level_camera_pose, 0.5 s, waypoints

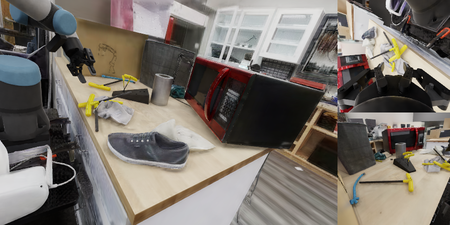R -308 189 693, 62 73 -31, -69 69 25, 60. Camera 307, 8 37 93, 98 -22 0
R423547423562573469431569525060

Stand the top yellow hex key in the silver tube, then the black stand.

R420558422569561462440578517060
